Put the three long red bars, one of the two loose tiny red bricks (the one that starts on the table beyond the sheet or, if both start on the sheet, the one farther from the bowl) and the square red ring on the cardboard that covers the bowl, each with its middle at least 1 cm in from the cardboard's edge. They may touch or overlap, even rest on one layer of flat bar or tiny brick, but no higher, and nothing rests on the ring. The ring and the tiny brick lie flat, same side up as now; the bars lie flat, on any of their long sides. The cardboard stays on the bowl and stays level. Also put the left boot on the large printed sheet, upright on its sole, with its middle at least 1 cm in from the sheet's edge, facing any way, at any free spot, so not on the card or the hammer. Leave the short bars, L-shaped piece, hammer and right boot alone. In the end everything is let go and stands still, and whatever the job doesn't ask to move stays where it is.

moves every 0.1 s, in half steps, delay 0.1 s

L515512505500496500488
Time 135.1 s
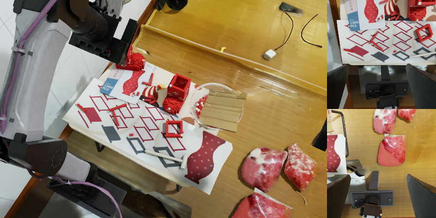C564 R595624288524586545589499455087 L471627349523588542589498455087

L529526508498494501488
L545544513498488501493
L554552514497482499500
L548550510497480499500
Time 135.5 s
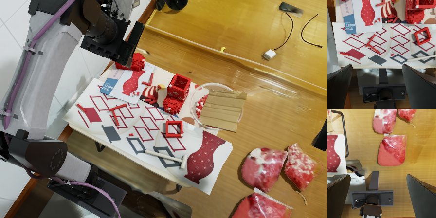C564 R595624288524586545589499455087 L478633351522588541590498456076

L547550506498476501500
L549554505500474500500
L553558504500474500500
L551560500500474500500
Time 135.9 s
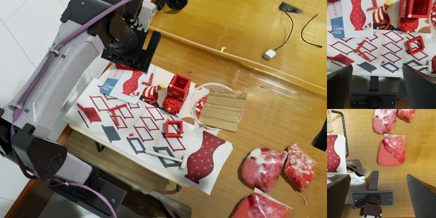C564 R595624288524586545589499455087 L488642351519589542593497463076

L552562497502474499500
L549562494502474499500
L550564490504474499500
L549564488506472498500
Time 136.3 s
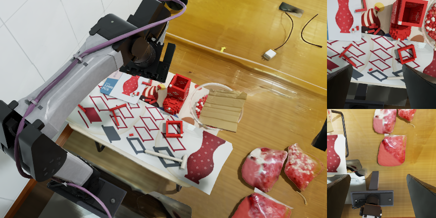C564 R595624288524586545589499455087 L497652349516588545596497471076

L546562485506474498500
L544564481506474498500
L544564479507474495500
L540564476507474495500
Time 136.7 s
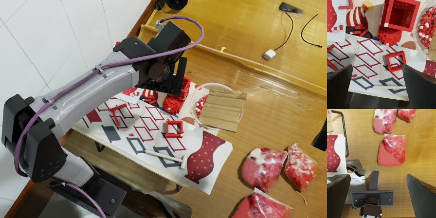C564 R595624288524586545589499455087 L506663345514586549598496479076

L536564471509474495500
L536566470511474494500
L533564468511474494500
L525560471511476494500
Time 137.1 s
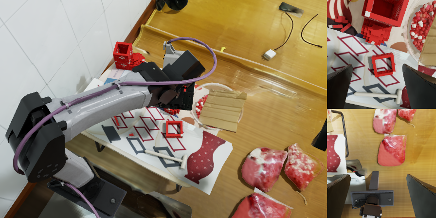C564 R595624288524586545589499455087 L513673339513584553599493487076

L518554474512476493500
L511544479511480494500
L509536484509482495500
L507528491509484496500
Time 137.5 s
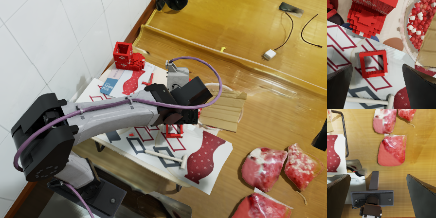C564 R595624288524586545589499455087 L517681334512581557599490494076

L504526492507488497500
L502524495506490500500
L499520498504492500500
L501520497505492502500
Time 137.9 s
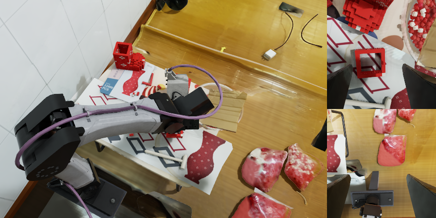C564 R595624288524586545589499455087 L517685332511580558599489497076

L501520497505494502500
L500520496504494500500
L499516498504494500500
L498510501504496500500
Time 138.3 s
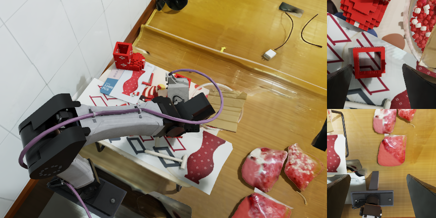C564 R595624288524586545589499455087 L518687330510580559599489499076

L501506502
L500504504
L500504504
L500504504
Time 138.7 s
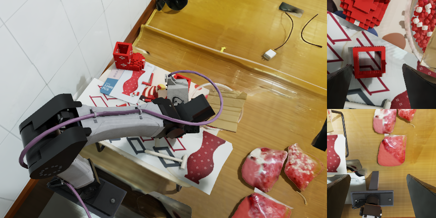C564 R595624288524586545589499455087 L518688331510580559599489499076

L499504503
hold
hold
hold
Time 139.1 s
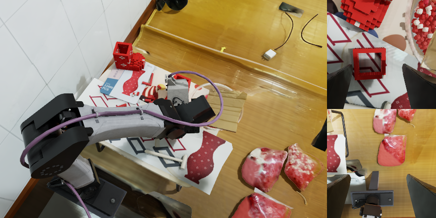C564 R595624288524586545589499455087 L518688331509579560599489500076

hold
hold
L496514495498500505500
L493528492495500510500
L488542492492498514500
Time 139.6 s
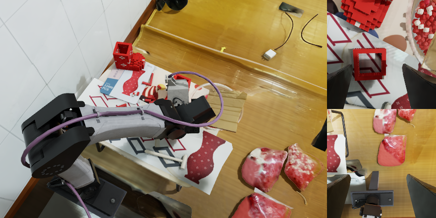C564 R595624288524586545589499455087 L517690331507580560600491500076

L485546493493498515500
L487536494494500513500
L490524495495500510500
L495510498
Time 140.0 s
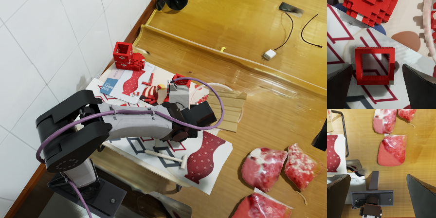C564 R595624288524586545589499455087 L515697329501582557600499501076

hold
hold
hold
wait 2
L500498500500500500467
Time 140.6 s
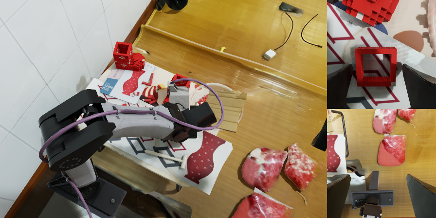C564 R595624288524586545589499455087 L515697329500582557600500501076

L500498500500500500467
L502498499500500500481
L503498501500500500488
L503498501499500498488
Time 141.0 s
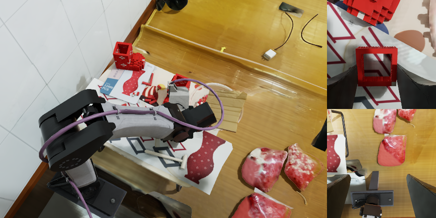C564 R595624288524586545589499455087 L515697329499582557600500501054

L503498501499500498488
L505488502502500495490
L508478504504500492490
L511462507506500487490
L515444507508500482490
L518430508511500477490
L518428508512500474490
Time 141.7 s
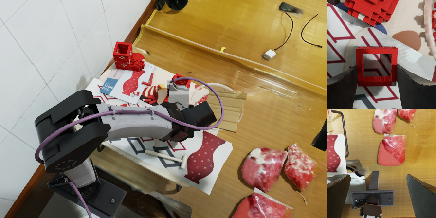C564 R595624288524586545589499455087 L516693330503581558600496501054

L515446507507500480490
L510464505506500487490
L508480504504500492490
L508480504504500492490
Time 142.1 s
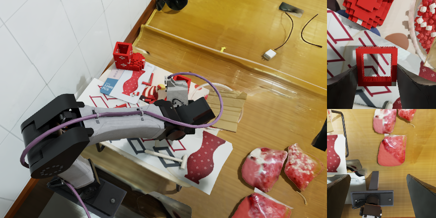C564 R595624288524586545589499455087 L517689330508579560600490500054

L508480504504500492490
L508480504504500492490
L505482502504500492490
L505486502
L503494503
L503500501
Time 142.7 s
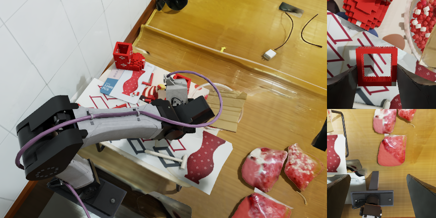C564 R595624288524586545589499455087 L518686330510578562599487500054

hold
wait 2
L503486501501500497490
L507470502504500492490
L532440516506504487490
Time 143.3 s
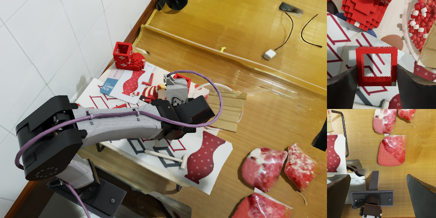C564 R595624288524586545589499455087 L518685331511578562599486500054

L554418529508508486490
L574420536505514492490
L575442534503518501490
L571472529498520511490
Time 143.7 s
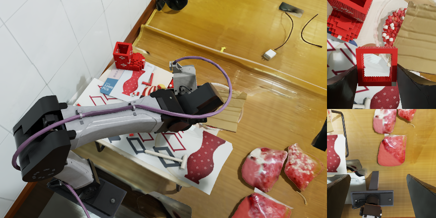C564 R595624288524586545589499455087 L529670336521572566597476495054

L546498519494518513490
L551500521494518513490
L561500526495520515490
L577498535495522515490
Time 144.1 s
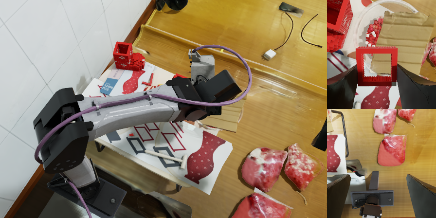C564 R595624288524586545589499455087 L539666340523573565597480488054

L554508525494518513490
L555520526495520515490
L561528531494522517490
L576534538493524520490
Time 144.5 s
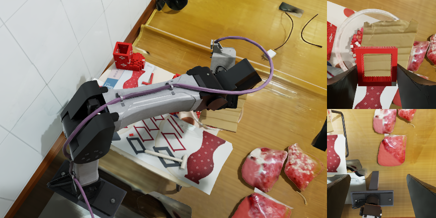C564 R595624288524586545589499455087 L550665344525574563597484480055

L552536525492520518490
L545548522491520516490
L537552520491518516490
L538558522491516516490
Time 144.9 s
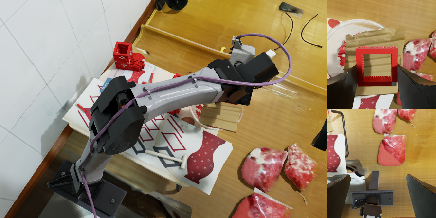C564 R595624288524586545589499455087 L559669348526576560595490472055

L529562519492516518490
L523554515493514515490
L512546510492510512490
L505544507492508512490
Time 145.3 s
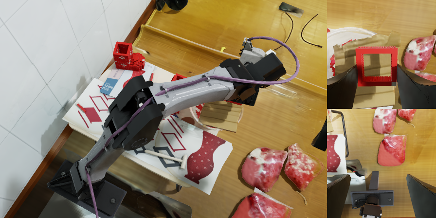C564 R595624288524586545589499455087 L563674350524578557594495467055

L502544506491506510490
L502546506491504510490
L500548504491504510490
L500546504493504509490
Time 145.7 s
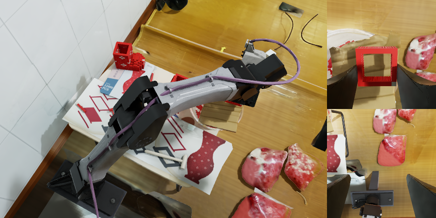C564 R595624288524586545589499455087 L564677350523580556594497466055

L500544504493504509490
L500540504493504509490
L500536504492504507490
L500530504494502507490
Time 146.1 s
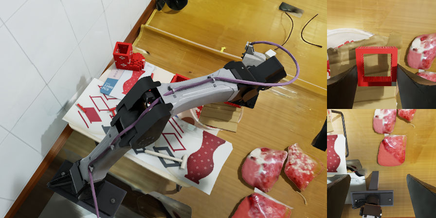C564 R595624288524586545589499455087 L564680350522580555594498465055

L498528505494502507490
L498528505494502507490
L497530503494502507490
L497526503494502507490
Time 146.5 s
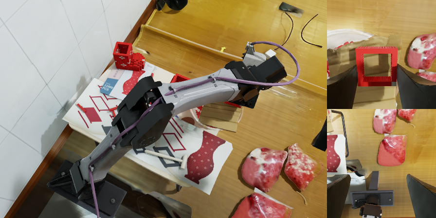C564 R595624288524586545589499455087 L564681351521581554594499465055

L498516501
hold
L502496499
L502496499
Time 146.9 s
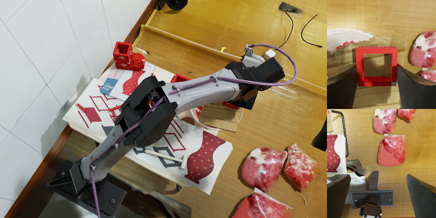C564 R595624288524586545589499455087 L564683351520583553593500464055

hold
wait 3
L500496500502500499519
L501496502501500497519
L498496501501500497514
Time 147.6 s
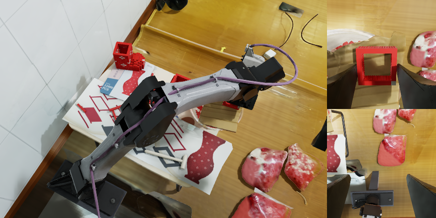C564 R595624288524586545589499455087 L564683351520583553593500464072

hold
hold
hold
L498484501
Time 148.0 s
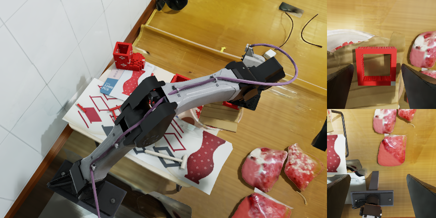C564 R595624288524586545589499455087 L564683351521582553593499464073

L497472499502500495500
L493436503507502489500
L488400507509502484500
L461372521513506482500
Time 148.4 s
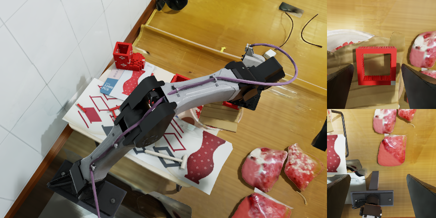C564 R595624288524586545589499455087 L564680351522582553593498464073

L434360534513510484500
L418390537511514494500
L416426534507516502500
L421458523505520507500
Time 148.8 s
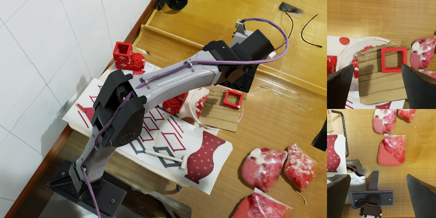C564 R595624288524586545589499455087 L552661359529577558592495461073

L446478510502518506500
L443478509502518506500
L437472509504520505500
L421470513505520507500
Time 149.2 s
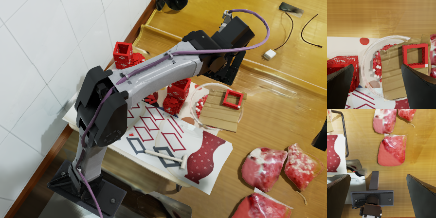C564 R595624288524586545589499455087 L541661361529578555589499454073

L440468510506516504500
L440474505504518505460
L434484501505522507460
L419488505504522509469
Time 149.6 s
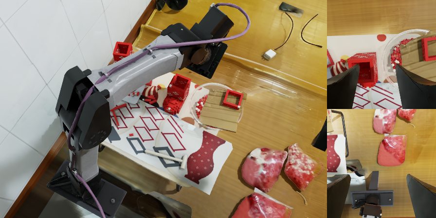C564 R595624288524586545589499455087 L530658364529579554586504449033

L439484504505518507490
L442484498504520505494
L435492492505522507500
L419496494505524509500
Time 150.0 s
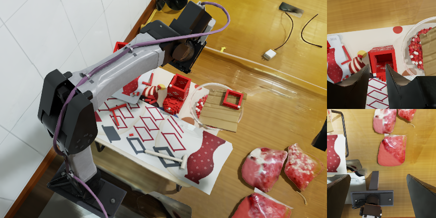C564 R595624288524586545589499455087 L518658366529580553581509443024

L440490495504520505500
L443494491504522505500
L439502487505524507500
L422510485504526509500
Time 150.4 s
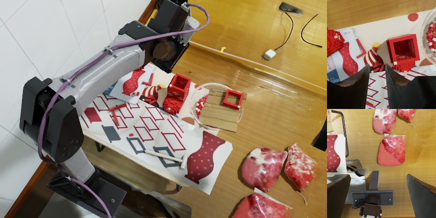C564 R595624288524586545589499455087 L505659366529581551576513437024

L444502487505522507500
L447504484506524504500
L443512479506526504500
L427520476505528507500
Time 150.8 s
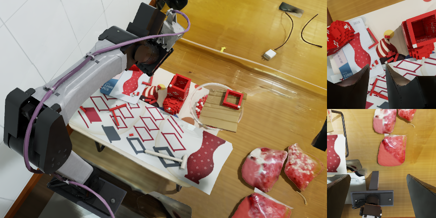C564 R595624288524586545589499455087 L493661364530581550570517431024

L450510480504524505500
L457516478504526505500
L453526473502528506500
L439536468503528507500
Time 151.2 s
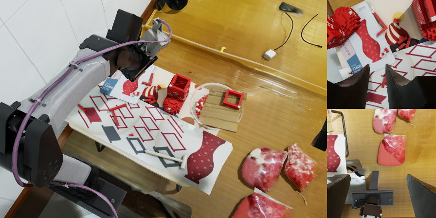C564 R595624288524586545589499455087 L483665362531582548563520425024

L459524475504526505500
L469532473501526504500
L470544473497526503500
L459560466493526505500
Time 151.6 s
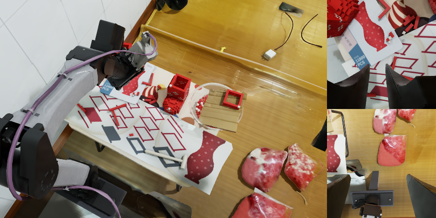C564 R595624288524586545589499455087 L474672358531584544554522419024

L473544474496522501500
L490540478491518499500
L500538483489514498500
L502546482485510499500
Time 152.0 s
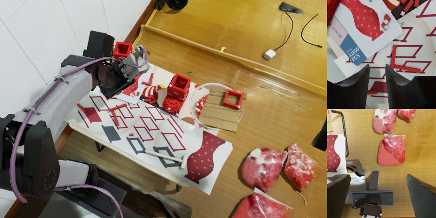C564 R595624288524586545589499455087 L469678355532587538548520414024

L500556478482508498500
L501550480484506497500
L501536487489506498500
L504530488489504498500
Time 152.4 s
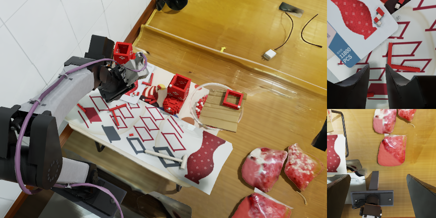C564 R595624288524586545589499455087 L468685353531590531545515412024

L506528487489504498500
L506530487488502496500
L506530487488502496500
L506530487488502496500
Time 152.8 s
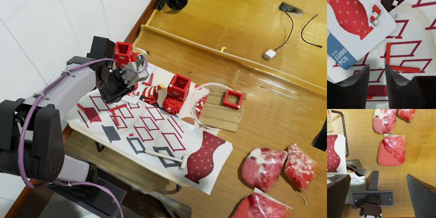C564 R595624288524586545589499455087 L467687353531591528545512411024

L506526487489502498500
L507520489492502496500
L507514489494502496500
L507512491494502496500
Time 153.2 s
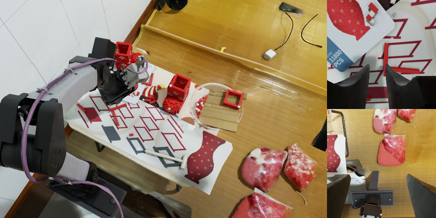C564 R595624288524586545589499455087 L467689352530592525544510411024

L507512491494502496500
L507512491494502496500
L505508492
L504506492
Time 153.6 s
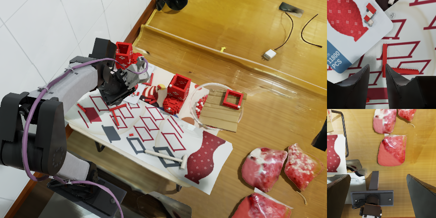C564 R595624288524586545589499455087 L468690351532592524544508411024

L502504495
L501502497
hold
hold
